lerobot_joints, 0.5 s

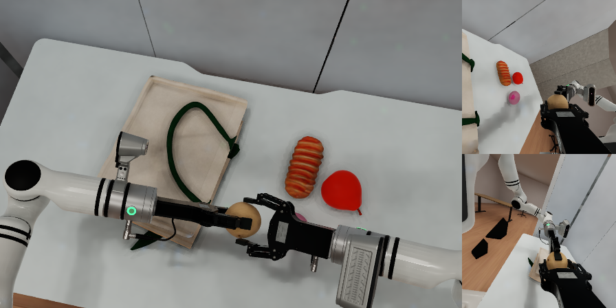R joints 40 78 32 88 -16 29 -134, 313 45 249, 14 93 -35, 94 -2 34, 62. L joints -19 -102 86 60 -111 -88 29, 315 59 243, 6 -97 -22, -34 -23 91, 53. Camera 178 48 932, 33 6 -94, 18 -98 0
{"right_j1.pos": 39.9, "right_j2.pos": 78.2, "right_j3.pos": 31.7, "right_j4.pos": 87.6, "right_j5.pos": -16.3, "right_j6.pos": 28.5, "right_j7.pos": -134.2, "right_grip.pos": 98, "left_j1.pos": -18.9, "left_j2.pos": -102.0, "left_j3.pos": 86.4, "left_j4.pos": 59.9, "left_j5.pos": -111.3, "left_j6.pos": -88.1, "left_j7.pos": 29.0, "left_grip.pos": 84}

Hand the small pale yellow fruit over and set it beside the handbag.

{"right_j1.pos": 37.0, "right_j2.pos": 69.5, "right_j3.pos": 34.0, "right_j4.pos": 92.6, "right_j5.pos": -14.7, "right_j6.pos": 32.3, "right_j7.pos": -133.1, "right_grip.pos": 100, "left_j1.pos": -9.9, "left_j2.pos": -94.8, "left_j3.pos": 83.1, "left_j4.pos": 70.2, "left_j5.pos": -109.8, "left_j6.pos": -86.5, "left_j7.pos": 26.2, "left_grip.pos": 21}
